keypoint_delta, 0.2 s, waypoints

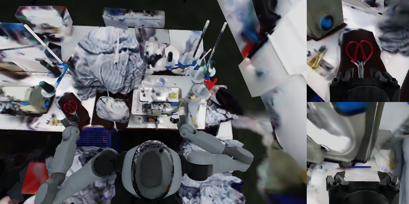R 205 1306 332, -8 82 56, 99 -1 16, 82. L -638 1245 314, -39 72 58, 83 0 56, 42. Camera 1348, 1 94 33, 100 -1 0

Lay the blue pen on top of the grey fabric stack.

R498501501496500498505499500 L499501500496500498504500503
